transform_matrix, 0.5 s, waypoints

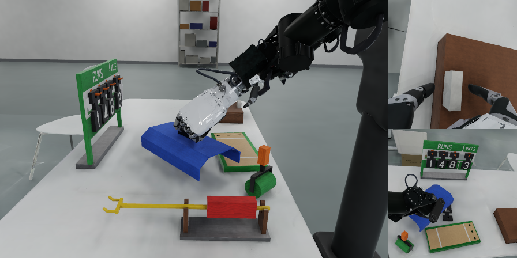R 361 -317 60, 28 48 -83, 91 16 39, 41, tips 0 97 197, -1 168 206, -11 117 143, -31 122 144, -48 130 145. L 510 137 112, 39 -62 -68, 77 62 -12, 14, tips 26 109 196, 28 155 204, 31 119 145, 49 121 142, 66 128 140. Camera 427 808 370, 10 -93 -36, -99 -11 1
right matrix: -0.320 0.906 0.278 0.361 0.863 0.158 0.481 -0.317 0.391 0.394 -0.832 0.060; gripper: 0.041; thumb: 0.000 0.097 0.197; index: -0.001 0.168 0.206; middle: -0.011 0.117 0.143; ring: -0.031 0.122 0.144; little: -0.048 0.130 0.145
left matrix: -0.498 0.773 0.392 0.510 0.476 0.622 -0.622 0.137 -0.725 -0.123 -0.678 0.112; gripper: 0.014; thumb: 0.026 0.109 0.196; index: 0.028 0.155 0.204; middle: 0.031 0.119 0.145; ring: 0.049 0.121 0.142; little: 0.066 0.128 0.140

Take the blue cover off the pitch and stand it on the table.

right matrix: -0.291 0.930 0.225 0.362 0.866 0.157 0.474 -0.317 0.406 0.333 -0.851 0.068; gripper: 0.021; thumb: -0.001 0.103 0.197; index: -0.002 0.162 0.205
left matrix: -0.596 0.608 0.524 0.557 0.347 0.784 -0.515 0.181 -0.725 -0.125 -0.678 0.106; gripper: 0.000
